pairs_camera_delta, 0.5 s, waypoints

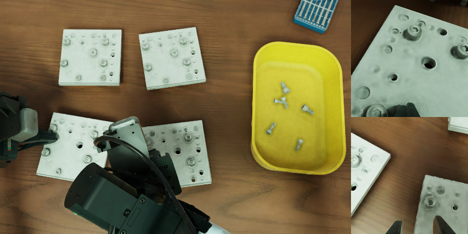R -60 61 611, -18 -37 91, 95 -32 6, 20. L -225 39 679, 78 10 61, 16 92 -36, 0. Camera 712, 2 -30 -95

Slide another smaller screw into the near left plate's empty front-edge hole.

R: position x=+191 y=-41 z=-14 rotation rx=-18.7 ry=+5.3 rz=+23.9 grip=+1 | L: position x=-2 y=+9 z=+9 rotation rx=-1.8 ry=-1.8 rz=+1.6
